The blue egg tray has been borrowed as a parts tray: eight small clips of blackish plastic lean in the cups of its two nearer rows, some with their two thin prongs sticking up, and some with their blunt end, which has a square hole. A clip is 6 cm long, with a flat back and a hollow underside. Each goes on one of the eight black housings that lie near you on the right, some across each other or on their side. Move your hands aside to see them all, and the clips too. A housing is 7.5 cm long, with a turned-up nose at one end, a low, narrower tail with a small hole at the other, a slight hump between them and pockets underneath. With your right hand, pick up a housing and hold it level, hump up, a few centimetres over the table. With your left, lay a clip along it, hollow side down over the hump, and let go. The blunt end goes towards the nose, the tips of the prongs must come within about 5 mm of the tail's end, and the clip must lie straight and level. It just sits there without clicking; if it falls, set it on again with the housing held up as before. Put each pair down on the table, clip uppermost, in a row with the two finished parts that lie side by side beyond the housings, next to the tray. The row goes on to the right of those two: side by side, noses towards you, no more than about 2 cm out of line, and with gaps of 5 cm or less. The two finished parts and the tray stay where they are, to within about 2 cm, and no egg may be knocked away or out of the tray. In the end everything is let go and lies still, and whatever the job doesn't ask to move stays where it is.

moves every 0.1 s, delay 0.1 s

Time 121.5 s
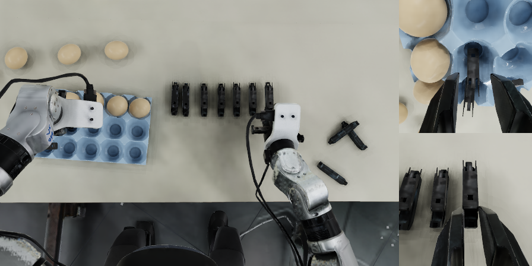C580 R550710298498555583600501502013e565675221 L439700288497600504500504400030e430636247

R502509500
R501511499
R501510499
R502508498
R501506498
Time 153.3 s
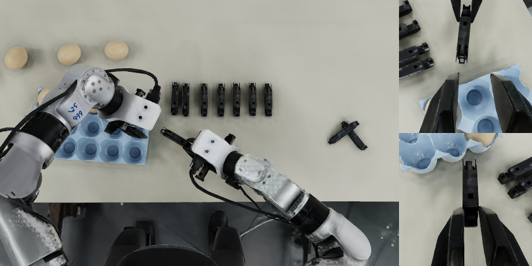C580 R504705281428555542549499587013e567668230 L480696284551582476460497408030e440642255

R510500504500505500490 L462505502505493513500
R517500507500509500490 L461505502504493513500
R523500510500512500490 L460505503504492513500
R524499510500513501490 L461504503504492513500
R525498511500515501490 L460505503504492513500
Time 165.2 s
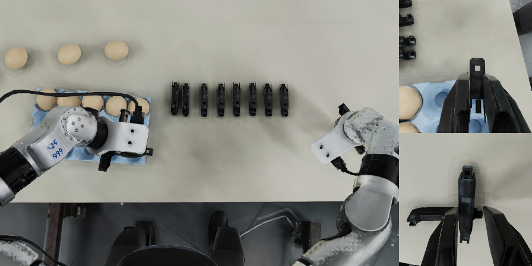C580 R587710291514598513439498579023e566648244 L481694274563577489485498401013e427640245

R503503498
R502503498500500499478
R502502497499500499478
R502502498500500499487
R502502498499501499487
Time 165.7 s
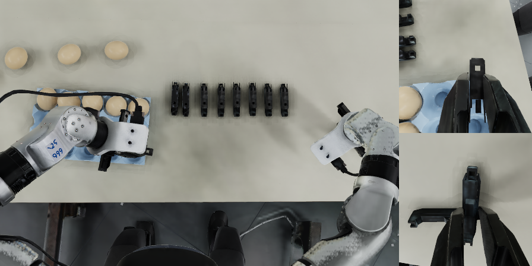C580 R588710291515598513439498579014e567648243 L481694274563577489485498401013e427640245

R501502499500500500487
R501501498
R500501498
R500501498
hold
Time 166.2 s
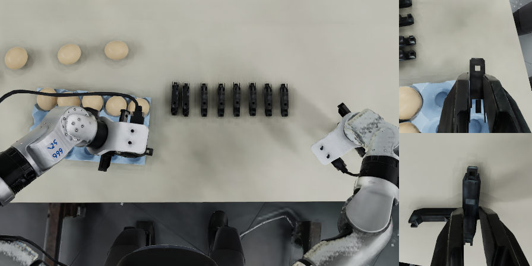C580 R588710291515598514439498579014e567648243 L481694274563577489485498401013e427640245

R499495499
R499489499
R487485497499504501490
R474483498499509503490
R460489498500512505490
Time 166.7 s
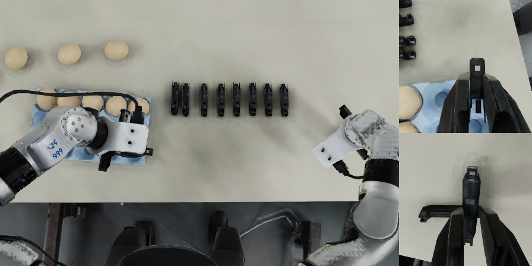C580 R586707288517598509442502582014e569647240 L481694274563577489485498401013e427640245

R454496497500513507490
R454499496500514507490
R469497499501510505490
R470497498501510504490
R465498497500512505490
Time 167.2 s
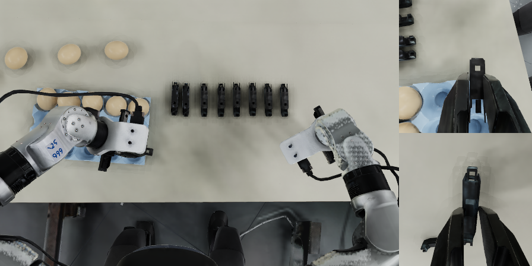C580 R571708286512599505456501590014e571646237 L481694274563577489485498401013e427640245

R458499495500514505490
R469498498501510504490
R471497497501510504490
R466498496500511505490
R457499495500513506490
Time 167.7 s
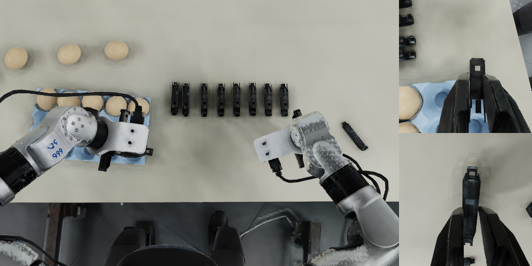C580 R558709283507600501470501596014e570648239 L481694274563577489485498401013e427640245

R471498497501510504490
R472497497502511504490
R467498497502512505490
R459499495501513506490
R468502497501512505490
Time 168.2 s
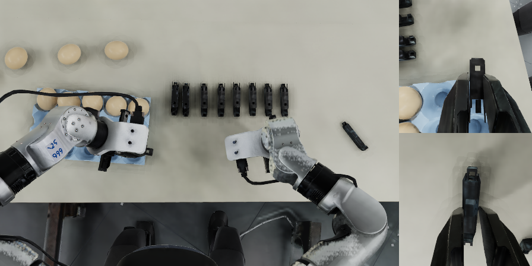C580 R542711279500600498488502599014e566652243 L481694274563577489485498401013e427640245

R476504498502510504490
R486502502503505502490
R492501502502501502490
R494501500
R494501500
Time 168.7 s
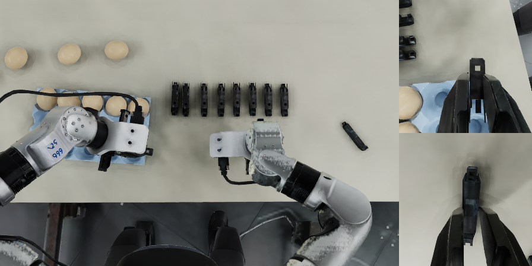C580 R538712279498600499498501600014e563655246 L481694274563577489485498401013e427640245

R495501500501499502514
R495501500501499502513
R495501500501499501510
R496501500
R496501500
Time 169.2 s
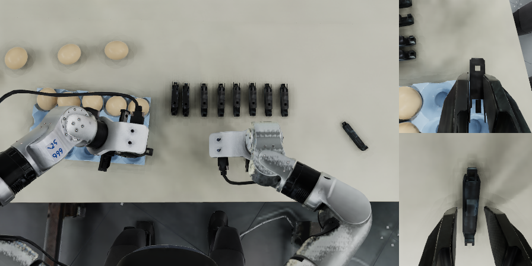C580 R537712279498600500498500600025e563655246 L481694274563577489485498401013e427640245

R496501500
R495501500
R496501500
R496497500
R495492500500498502500
R497488500500498507508
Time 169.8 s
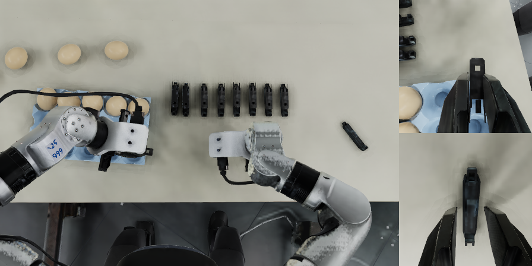C580 R537712278498600499498500600026e564655245 L481694274563577489485498401013e427640245

R498483502501499512507
R498485504502499519500
R496488505502499523500
R496490507503499526500
R496488509504499526500
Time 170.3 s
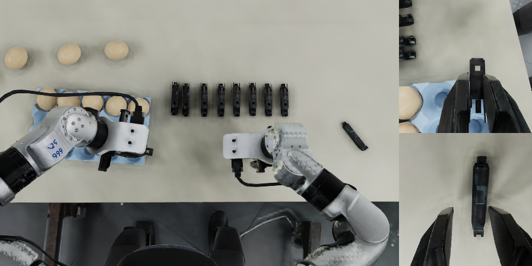C580 R539710276478597496499504600032e569654239 L481694274563577489485498401013e427640245

R497488509504499526500
R498487509504499526500
R500488508504499526500
R501487507504499526500
R501487508504500526500
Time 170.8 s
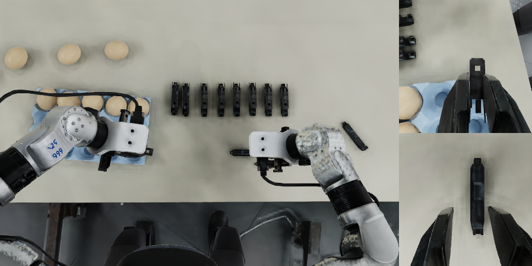C580 R541710277441581497498503600032e572657232 L481694274563577489485498401013e427640245

R501488507504500525500
R502489507503500520500
R503490506503500514500
R502491505503501508500
R500491505503501504500
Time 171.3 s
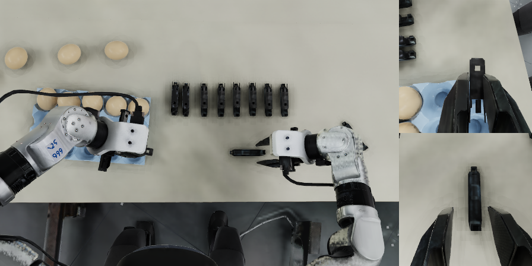C580 R541709277423563498498501600032e570662232 L481694274563577489485498401013e427640245

R499492504503500502500
R499493504
R499493504
R499495503
R499496502
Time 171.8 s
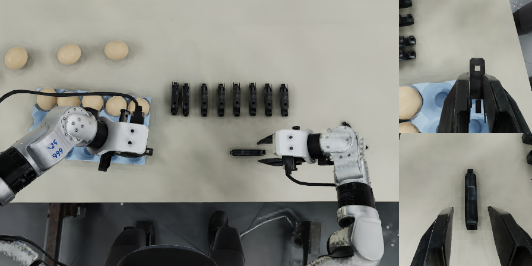C580 R541708278422562499498500600032e570662232 L481694274563577489485498401013e427640245

R499498501
hold
hold
hold
R501502501500501500495
R502505501500501500495
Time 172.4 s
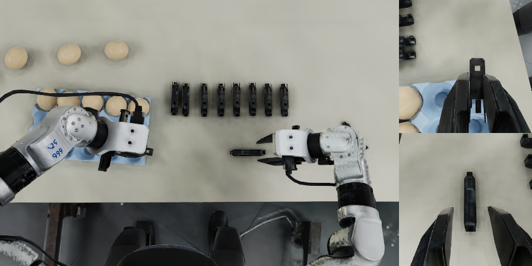C580 R541707278422562499498499600031e569662233 L481694274563577489485498401013e427640245

R502510502
R502514501
R502515500
R502514498
R501511498
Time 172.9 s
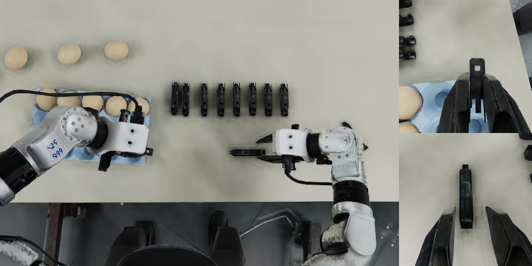C580 R542711279421561501500498600028e568664234 L481694274563577489485498401013e427640245

R501508498
R501505498
R500503497
R500503497499499500472
R499503497499499500472
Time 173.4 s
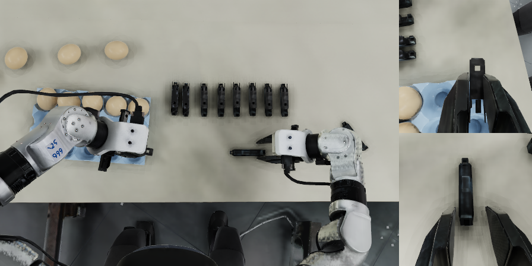C580 R542713279421561501500498600014e566665235 L481694274563577489485498401013e427640245

R501503498499500499487e501496502
R500502498498500499488e502496501
R500502498498500500488
R500502498
R501502499
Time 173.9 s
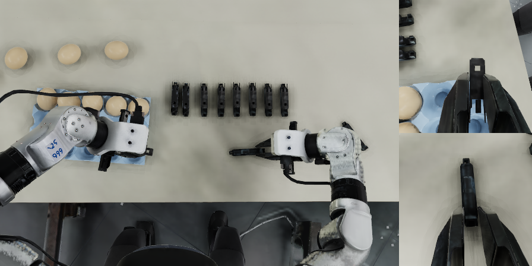C580 R541713279421561500499498600013e567665235 L481694274563577489485498401013e427640245

R501502499
R501502499
R500498499
R499494499500502499490
R489489497500506500490
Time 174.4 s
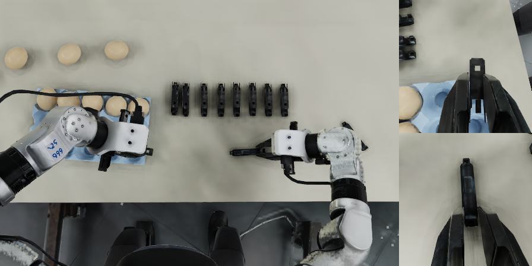C580 R542713279422562500499500600013e568664234 L481694274563577489485498401013e427640245

R479484498501509501490
R464484498501513502490
R457486499501515502490
R464491498500513502490
R465491498500513502490 L507501499499504500490
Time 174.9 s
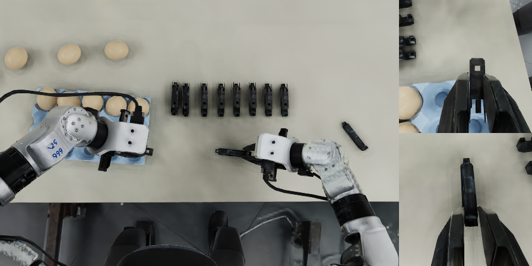C580 R532709277423563513516499599013e573659227 L481694274563577489485498401013e428640245

R464491498500516501490 L513503498499508500490
R468492497500514501490 L512503499499508500490
R468492496500514501490 L518504498500511501490
R469492498501514501490 L524505497499515501490
R471492496500512501490 L522505497499514501490
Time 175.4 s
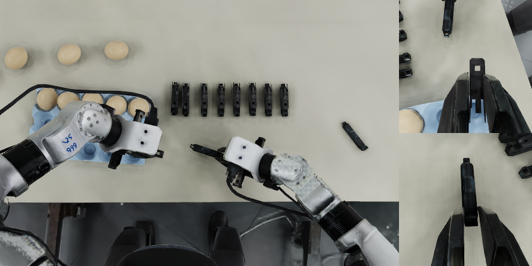C580 R519706276428563530537499593013e574658226 L488695272561576479472496404013e432642249

R481494497500508500490 L516505500500510502490
R487495499501505500490 L515505499500509502490
R490495500501504501490 L515505498499508501490
R491495501501503501490 L511505499500507501490
R492495501 L509504499500505501490
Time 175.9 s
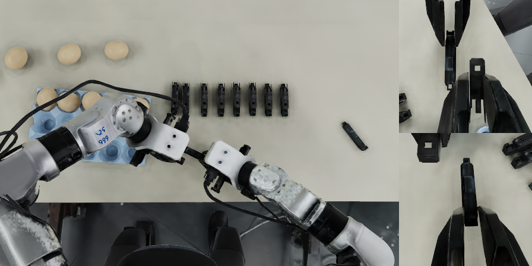C580 R512706274432563537547499588013e572661227 L497697271556576468456494410013e441645255

R494495501 L505502499500503501490
R496495501 L504502500
R497496501 L504504499500502500490
R497496501 L505505498
R497496501 L505506498
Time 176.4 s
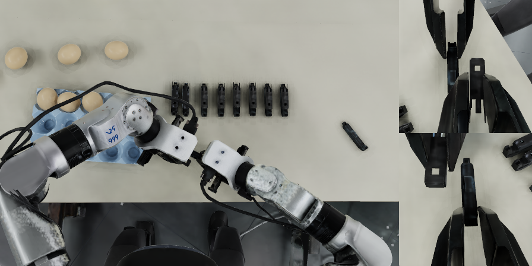C580 R511705274433564538548499588013e572661228 L500698270554577465452494412013e444646257

R497496501 L504506498
R497496501 L503505499
R498497500 L501503499
R499498500 L500502499
L499502499
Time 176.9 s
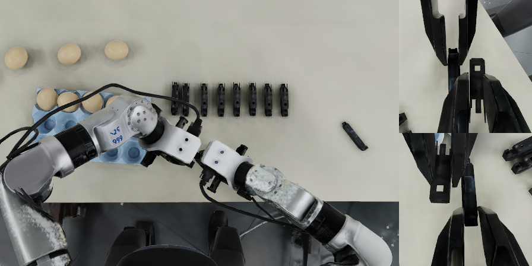C580 R510704275432562538548499588013e572661228 L501699270554576465452494413013e445647257

L499502500
L499502500
L499502500
hold
hold
hold
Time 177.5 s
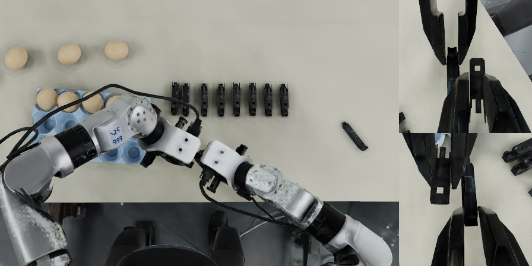C580 R511704275432562538548498588013e572661228 L501700270554577465452493413013e445647257

hold
L502500503
L503501507500498499490
L504501511500496498490
L505501512500496498490
L506499511500497498490
L504500508
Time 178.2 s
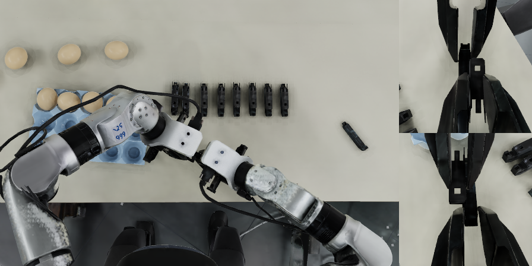C580 R511704275432562538548498588013e572661228 L502701273555576467455494411013e447648258

L503501506
L503502503
L502503502
L501503501
L501504501
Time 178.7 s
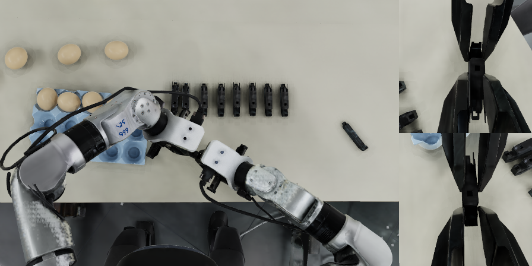C580 R511704275432562538548498588013e572661228 L503703275557576467457494410013e449650258

L500503501
L500502501
hold
hold
hold
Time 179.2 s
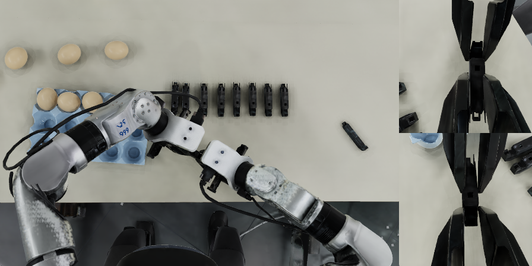C580 R511704275432563539548498588013e572661228 L504703275557575467456494410013e449651258

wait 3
L499501500500500500522
L499501500500500500522
L500500500500500500516
L501498500
L501498500
L501498500
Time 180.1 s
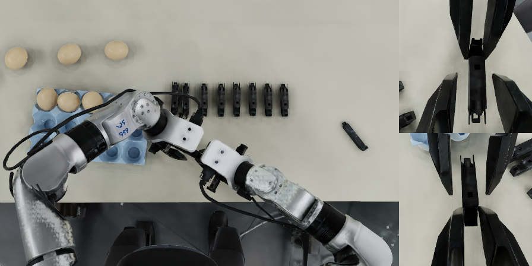C580 R511704275432562539548498588013e572661228 L503704275557576467456494410033e449651258

hold
hold
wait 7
L499495501
L498490502
L490483502500499500496
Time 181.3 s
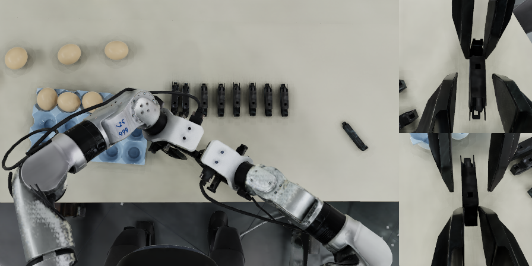C580 R511704275432562539548498588013e572661228 L503702276557576468457495410033e447649258

L483478502500498501500
L472484501501496502500
L467493498502495503500
L465499497502495503500
R504500502500503500490 L464502497502496503500
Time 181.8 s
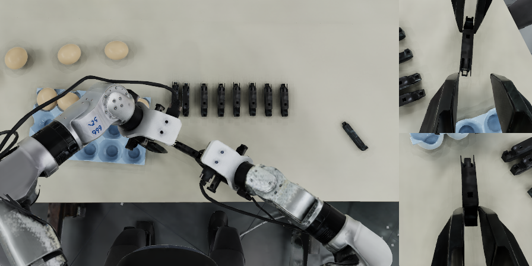C580 R511704275432562539548498588013e572661228 L490696277556579475464496407030e439644254

R508500504500505500490 L462504497502496504500
R511500506500506500490 L460504497503495504500
R507499505501504500490 L475504497502498503500
R513499508501508500490 L475504497501498503500
R520500511500512500490 L469504498501496503500
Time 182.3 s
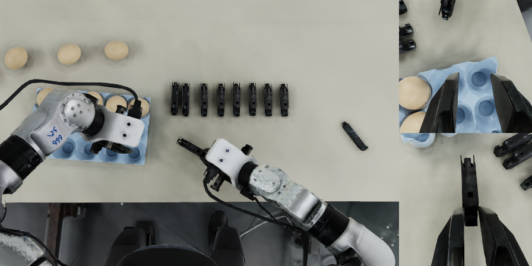C580 R514704276435563543554499584013e573660226 L475696277555582482471499404030e429641247

R526499514500514501490 L459504498502494504500
R518498512501510501490 L472504498501497503500
R519498512501511500490 L472504498501497503500
R523499513501513500490 L466505499501496504500
R529499515501515500490 L458505499501494505500
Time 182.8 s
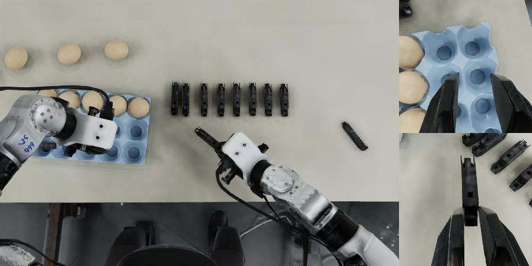C580 R524705279443563553568500573013e575659223 L460696278552585490479501402030e425640241

R520498512501511500490 L471505499501496504500e493505489
R520498513501511500490 L470504498501496504500e493505489
R524499513501513500490 L466502500502495504500
R530499515501516500490 L458500503503494505500
R521498512501511500490 L471502500501496503500
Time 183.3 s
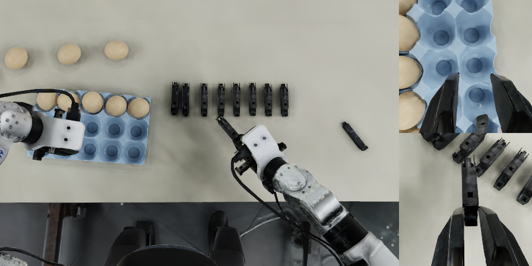C580 R534705284454563563581500559013e576657220 L446697278548588496487502401030e422641236

R523498513501513500490 L469504499501495503500
R530499515500516499490 L464507498501494504500
R530499515500516500490 L464507499501494504500
R534499517501517499490 L475508499500496503500
R538499518501520499490 L483510498499497502500
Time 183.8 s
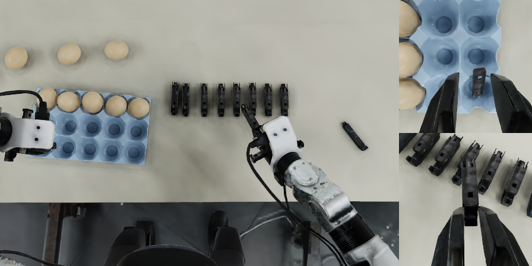C580 R544705288467563571591500542013e576657220 L433698279544590502494505400030e421641235

R531499515501516500490 L490510497
R531499515501517500490 L493507496
R536499517501519500490 L496505496
R531498514500516500490 L497504496
R530499514501515499490 L497504496
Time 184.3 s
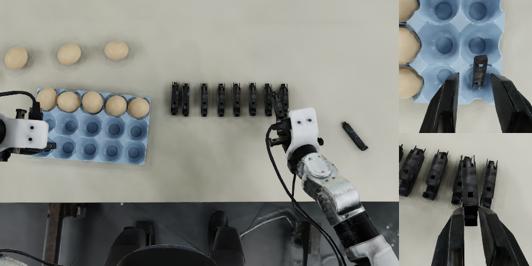C580 R557705294486562577599501517013e575658220 L431699279543590502495505400030e421642235

R529500513501514499490e496509504 L497504496
R528501513501514499490 L498503497
R522504510501510498490 L499502498
R518508506500507497490
R513509505501505498490
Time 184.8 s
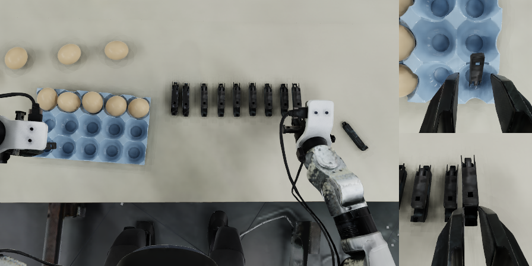C580 R565708297498563578600502501013e574662221 L431700278543590501495503400030e421643235

R510507504501503498490
R507506503501502498490
R505505503
R504506503
R504506502
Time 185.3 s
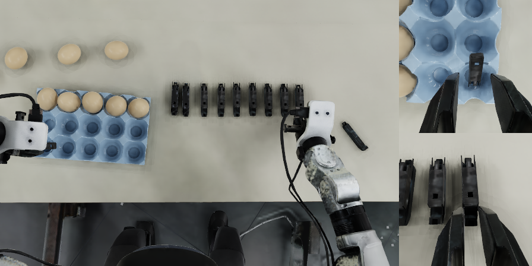C580 R567712297501563578600501498013e573664222 L431700278543590501495503400030e421643235

R503504502
R503502501
R503502500
R503502499
R503502499
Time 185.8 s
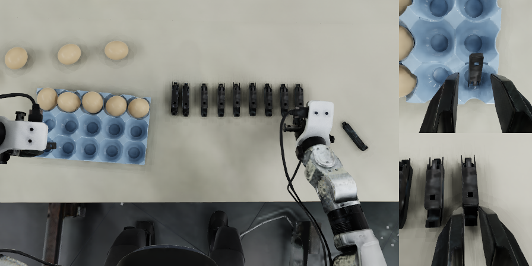C580 R567713298501562579600501498013e572665222 L431700278543590501495503400030e421643235

R503502499
R503502499
R503502499
R502501499
R501501499
R501501499
R501501499
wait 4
L498502501501499500491
L496504501503499499491
